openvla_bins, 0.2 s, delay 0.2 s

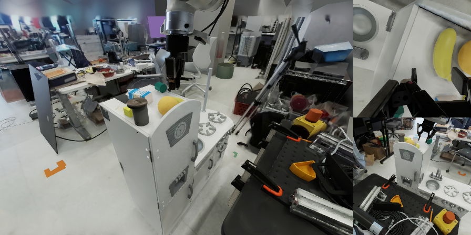R -7 -116 527, -6 92 39, -29 35 -89, 54. Camera 367, 0 -82 -57

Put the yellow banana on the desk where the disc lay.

127 139 133 127 128 128 131
